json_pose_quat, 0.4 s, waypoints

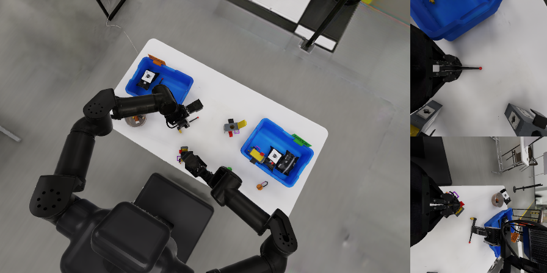R 315 63 92, 16 69 -70, 98 -22 0, 0. L 470 157 15, 10 -6 -99, -48 -88 0, 13. Camera 292 -82 1152, 15 9 -98, 52 -85 0
{"right": {"position": [0.315, 0.063, 0.092], "rotation": [0.241, -0.721, -0.575, -0.301], "gripper": 0.000}, "left": {"position": [0.470, 0.157, 0.015], "rotation": [0.016, 0.967, -0.247, 0.057], "gripper": 0.013}}

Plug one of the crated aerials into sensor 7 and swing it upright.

{"right": {"position": [0.314, 0.059, 0.087], "rotation": [0.239, -0.724, -0.576, -0.296]}, "left": {"position": [0.467, 0.157, 0.028], "rotation": [0.014, 0.967, -0.249, 0.052], "gripper": 0.000}}
